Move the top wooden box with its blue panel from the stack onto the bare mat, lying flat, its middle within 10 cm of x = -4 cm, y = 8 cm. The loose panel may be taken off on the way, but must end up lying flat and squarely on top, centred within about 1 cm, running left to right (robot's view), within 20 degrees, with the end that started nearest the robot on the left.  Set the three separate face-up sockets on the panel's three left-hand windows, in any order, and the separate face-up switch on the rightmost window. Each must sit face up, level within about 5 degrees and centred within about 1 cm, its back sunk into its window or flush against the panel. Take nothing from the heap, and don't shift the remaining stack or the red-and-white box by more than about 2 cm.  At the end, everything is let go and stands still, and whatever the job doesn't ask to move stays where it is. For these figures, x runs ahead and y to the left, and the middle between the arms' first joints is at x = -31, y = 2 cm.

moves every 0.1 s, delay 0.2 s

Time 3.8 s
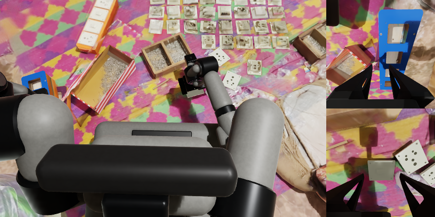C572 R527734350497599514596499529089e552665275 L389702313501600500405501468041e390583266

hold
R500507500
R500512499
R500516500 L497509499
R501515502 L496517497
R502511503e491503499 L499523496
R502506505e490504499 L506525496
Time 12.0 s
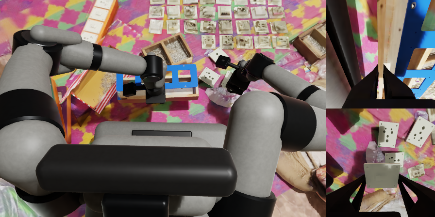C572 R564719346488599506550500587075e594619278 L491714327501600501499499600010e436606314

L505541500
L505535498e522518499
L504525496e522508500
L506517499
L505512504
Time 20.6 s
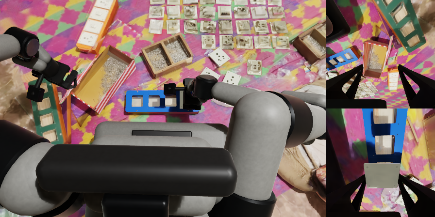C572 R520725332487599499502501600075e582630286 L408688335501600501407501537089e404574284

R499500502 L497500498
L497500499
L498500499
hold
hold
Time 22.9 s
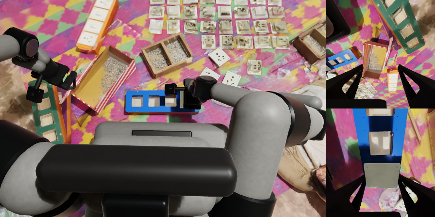C572 R520732334487599500502500600075e580633287 L407688334500600500407500536089e404575284

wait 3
R500501500
R500502500
R500502500500500500516
R500501500500500500516
R500500500500500500513
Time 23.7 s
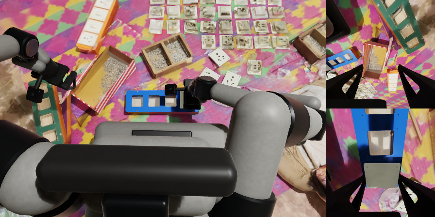C572 R520732334487599500502500600077e579634287 L407688334500600500407500536089e404575284

hold
hold
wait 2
R500492499
R500483500
R502469505500497499500
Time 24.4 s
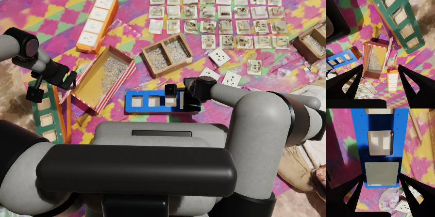C572 R520732334487599501502500600089e580632287 L407688334500600500407500536089e404575284

R509462510501496497500
R521474527503491493500
R529490541505486490500
R537502550506483486500
R535504552506482486500
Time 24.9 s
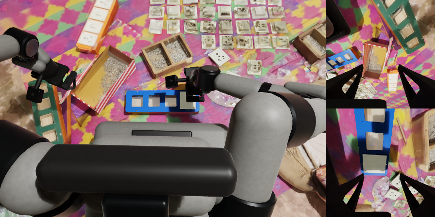C572 R526720345494600504488495599089e581625291 L407688334500600500407500536089e404575284

R529504554506481487500
R531504554506481487500
R532503554506481487500
R531502555506482487500
R523507545505485490500
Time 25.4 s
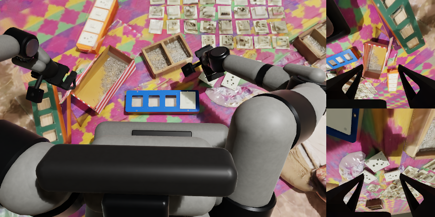C572 R545724371515597517454492589089e573622300 L407688334500600500407500536089e404575284

R515512535504488493500
R505520519502493496500
R499526507501497499500
R494527499
R495523498
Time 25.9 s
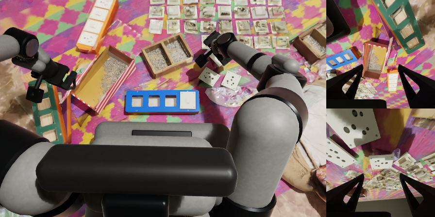C572 R555730387524593527439493579089e563626306 L407688334500600500407500536089e404575284

R496511499
R496504499
R498500500
R498499501
R498499501
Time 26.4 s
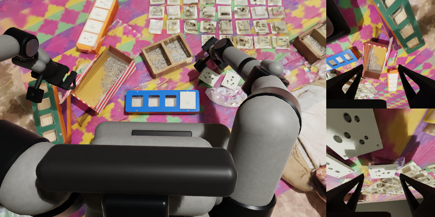C572 R554736386523594526439493579089e557630308 L407688334500600500407500536089e404575284

R497500500
R498500500
hold
R499501501
R500504501
R500505503
R503508501
R502509499
R500508499
R499506499
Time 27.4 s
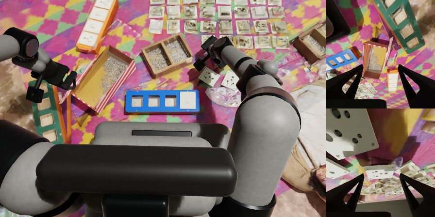C572 R554737388523594527438493578089e553631309 L407688334500600500407500536089e404575284

R501505499
R502506499
R503506498
R501506497
R501506498
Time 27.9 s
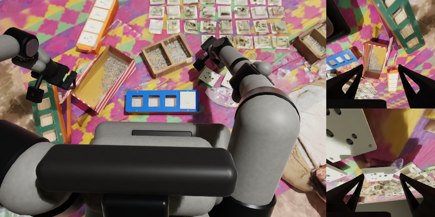C572 R554739389523594527438492578089e550632310 L407688334500600500407500536089e404575284

R503506498
R502506497
R501507496
R501506498
R501505498
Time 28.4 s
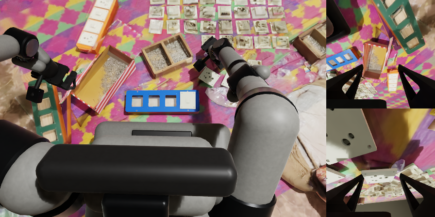C572 R555741389523594527438492578089e549635309 L407688334500600500407500536089e404575284

R499504498
R498503499
R500503500
R500503498499500499475
R499503497499500499475
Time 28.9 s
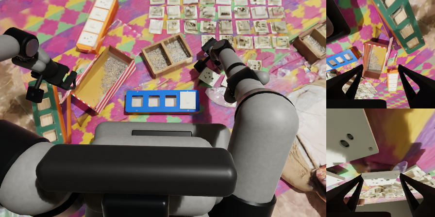C572 R555742390523594527438492578089e548637309 L407688334500600500407500536089e404575284

R499501498499500499486
R500501498499500500490
R500501498499500500490
R500501499500501500490
R500495499
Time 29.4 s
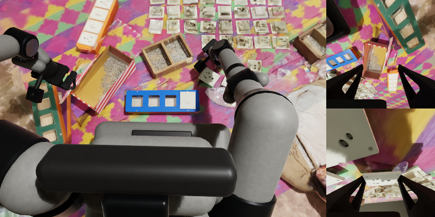C572 R555742389523594527438493578075e549636309 L407688334500600500407500536089e404575284

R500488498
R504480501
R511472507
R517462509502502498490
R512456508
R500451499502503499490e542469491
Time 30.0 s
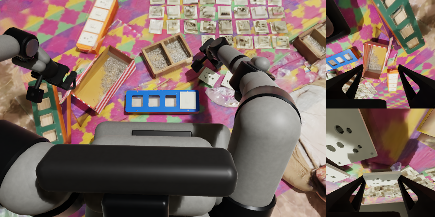C572 R552735387522594525438494578075e553627310 L407688334500600500407500536089e404575284

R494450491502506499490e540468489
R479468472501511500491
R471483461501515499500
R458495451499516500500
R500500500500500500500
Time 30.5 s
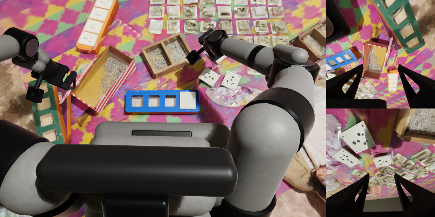C572 R544717378527593524450493586063e567616306 L407688334500600500407500536089e404575284

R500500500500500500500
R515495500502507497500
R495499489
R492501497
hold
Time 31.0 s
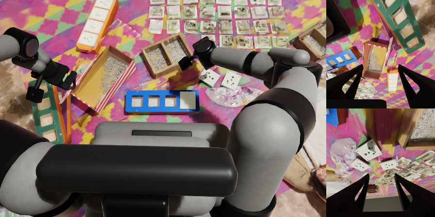C572 R539717373528594521456494589063e568616305 L407688334500600500407500536089e404575284

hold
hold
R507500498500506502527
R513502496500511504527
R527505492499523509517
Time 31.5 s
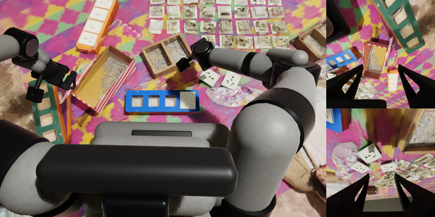C572 R539717372527594520457494590073e569617304 L407688334500600500407500536089e404575284

R540509486498532512500
R548511482497537513500
R548513480497537513500
R545515481497536513500
R543517481497534512500
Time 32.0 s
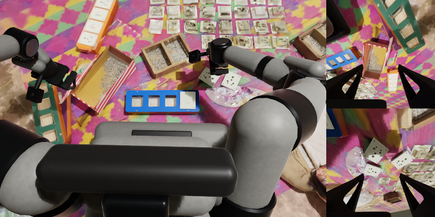C572 R554720367512599506510493599089e576620299 L407688334500600500407500536089e404575284

R531525485498523508500
R521532489498513504500
R509533492498506501500
R498527497
R495514502
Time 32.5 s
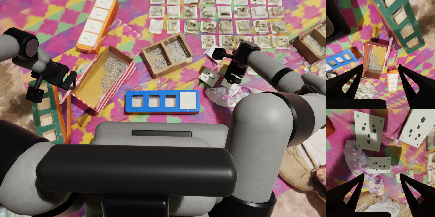C572 R569731360501600499546500589089e580626293 L407688334500600500407500536089e404575284

R500504503
R504500503
R505500503
R506500502
R503500501
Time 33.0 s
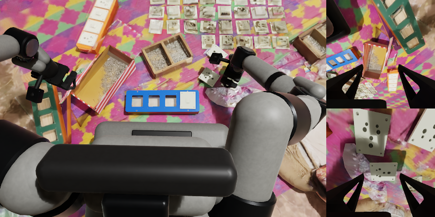C572 R566735360500600499545501589089e577630294 L407688334500600500407500536089e404575284

hold
hold
R501506501
R501512501
R499516500
R496518498
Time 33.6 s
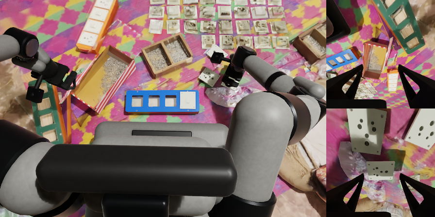C572 R569736362502600501546499589089e577631294 L407688334500600500407500536089e404575284

R496514499
R497509499
R497505500
R498504500
R498503499500500501475
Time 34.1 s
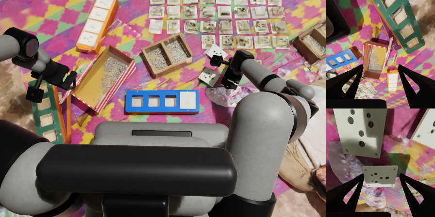C572 R568742361501600500545499589089e573634295 L407688334500600500407500536089e404575284

R498502499500499501475
R498501499500500501486
R498501499500500501490
R498501498500500501490
R499501499500500500490
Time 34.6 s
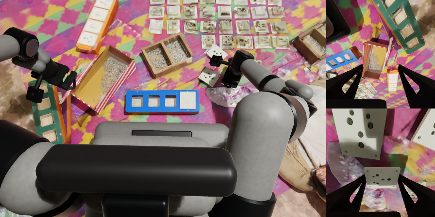C572 R568742362501600501545499589075e573634295 L407688334500600500407500536089e404575284

R498501498
R498501498
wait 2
R499492499
R500483499
R501465501
R507449505
R499444504501498499490
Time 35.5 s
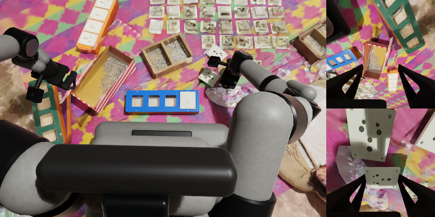C572 R565738359499600500545501589075e576631294 L407688334500600500407500536089e404575284

R490448499501496499490
R468467486500493500490
R453482478499490500490
R444492474499488499490
R440493476500488500490
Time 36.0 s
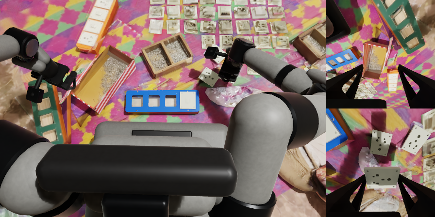C572 R555718355500600500537500593075e583620292 L407688334500600500407500536089e404575284

R438490482502487500490
R440490482502487500490
R439492481502488500490
R439492480502488500490
R439492481502488501490
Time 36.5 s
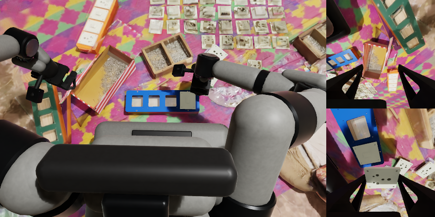C572 R525717341500600498517502599075e576623296 L407688334500600500407500536089e404575284

R441491482501488501490
R459501491502491500490
R473511498502494500490
R492520503
R501524502
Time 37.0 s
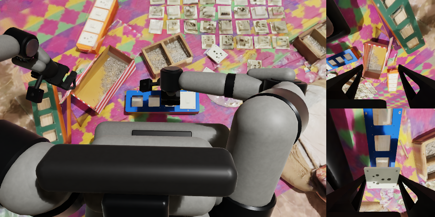C572 R499717333498600500500500600075e566629301 L407688334500600500407500536089e404575284

R502519503
R500513504
R498505505
R500501505
R500499505
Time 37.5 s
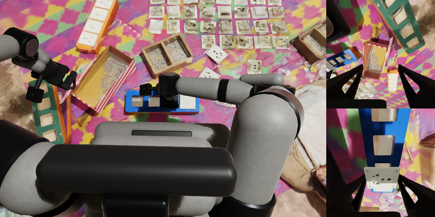C572 R500726332500600499500501600075e563633300 L407688334500600500407500536089e404575284

R501499505
R501499506
R501499504
R500499502
hold
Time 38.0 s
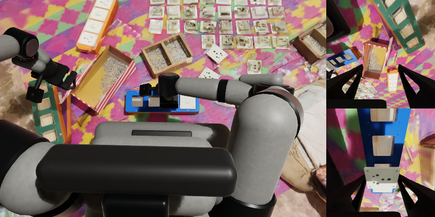C572 R501726333500600500500500600074e562634300 L407688334500600500407500536089e404575284

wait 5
R501503501
R501506501
R502509501
R501509499
R500507498
R500505499
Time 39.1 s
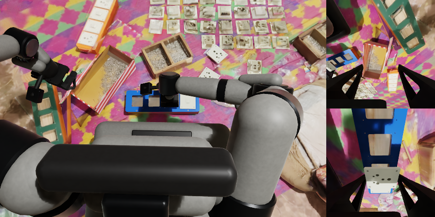C572 R501728335500600500500500600074e562634301 L407688334500600500407500536089e404575284

R499505499
R500505499
R500505498
R500505499
R500506499
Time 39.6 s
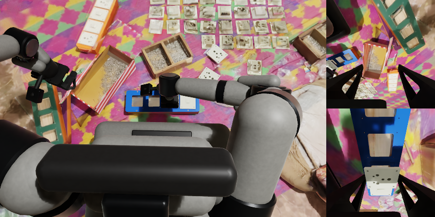C572 R501730334500600500499500600074e561635300 L407688334500600500407500536089e404575284

R500506499
R500506498
R500505498
R500505498
R500505498
R500505498
R500505498
R500505499
R500505498
R500505498
R500505498
R500505498
R500505498
R500505498
R500497498
R500489498
R501479497
R500473496
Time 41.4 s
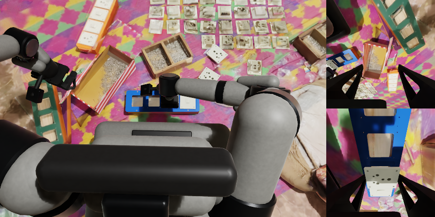C572 R500729335500600501500499600074e561635300 L407688334500600500407500536089e404575284

R504491495
R505509495
R504517495
R502516496
R500509497
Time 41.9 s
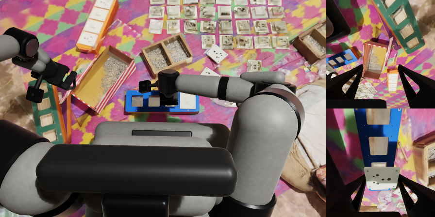C572 R501725335500600501500499600074e563633301 L407688334500600500407500536089e404575284

R498503498
R499502499
hold
R500502499
R501501499
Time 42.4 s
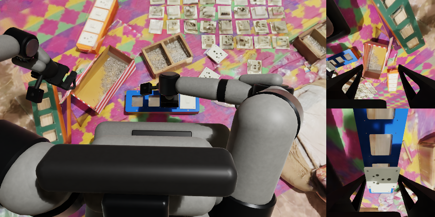C572 R501727334500600500499500600074e562634300 L407688334500600500407500536089e404575284

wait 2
R500503499
R500505499
R501506499
R499504500
R498503501
R498503501
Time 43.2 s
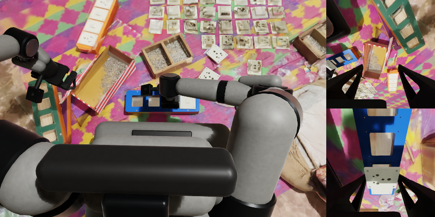C572 R501729334500600500500500600074e562635300 L407688334500600500407500536089e404575284

R499503500
R499503500
R499503501
R499503501
R499503501
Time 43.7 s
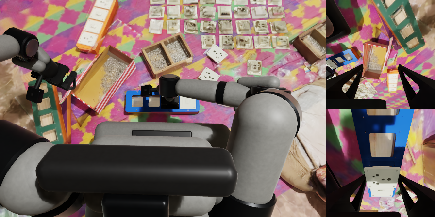C572 R501731334500600500500500600074e561636300 L407688334500600500407500536089e404575284

R499503500
hold
hold
hold
hold
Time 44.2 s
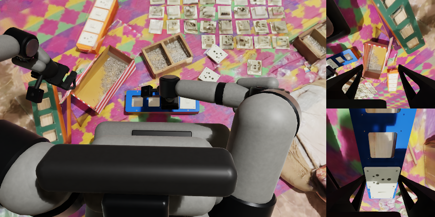C572 R501732334500600500499500600074e561637299 L407688334500600500407500536089e404575284

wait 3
R500501500
R500502500
R501503500
R501503499
R501502499500500500516
R500501499500500500516
R501500500500500500513
hold
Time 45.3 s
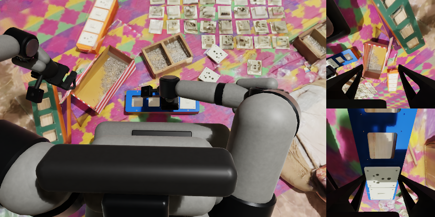C572 R501733334500600500499500600087e560637299 L407688334500600500407500536089e404575284

hold
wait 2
R500491499
R499482499
R505469504500496500500
R513462507499493499500
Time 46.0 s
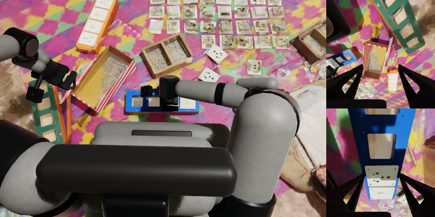C572 R500730335499600502499498600089e562634300 L407688334500600500407500536089e404575284

R533476520500483498500
R545491530501475498500
R562503536501471495500
R567506539501470495500
R562505540501470496500
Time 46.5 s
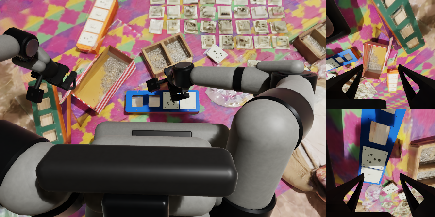C572 R513721344499600501465498593089e569619303 L407688334500600500407500536089e404575284

R559505537501470496500
R551506533501473497500
R544508530501477497500
R527518519501485498500
R507526509500492500500
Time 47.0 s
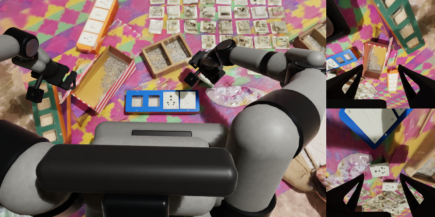C572 R543724362504600503423501564089e571614303 L407688334500600500407500536089e404575284

R494530497499496502500
R493527495
R497514498
R498504500
R498499502
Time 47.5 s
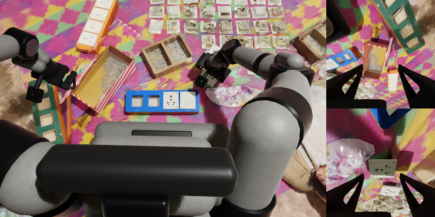C572 R545735363503600504419500559089e566620305 L407688334500600500407500536089e404575284

R498499502
R499499501
hold
hold
hold
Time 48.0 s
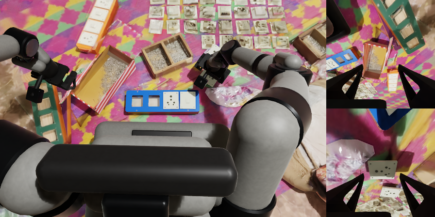C572 R544735364503600504419500559089e565621306 L407688334500600500407500536089e404575284

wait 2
R500505501
R500509502
R499513501
R497515498
R497513497
R498511498
R498508499
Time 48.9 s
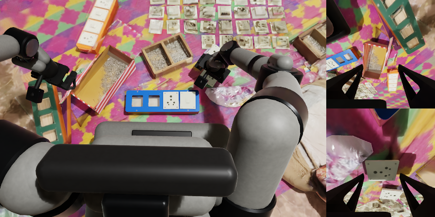C572 R545739365503600505419500559089e562624307 L407688334500600500407500536089e404575284

R498506498
R498505498
R499504498
R500503498499500500475
R499502498499500500475
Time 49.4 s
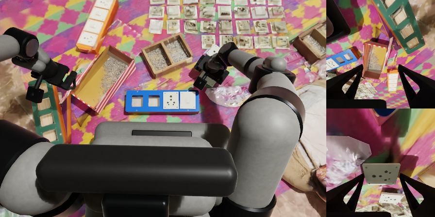C572 R545742366503600505419500559089e559626307 L407688334500600500407500536089e404575284

R499502499499500500486
R499502499500500500490
R500502498500500500490
R500501498500500500490
R499491499
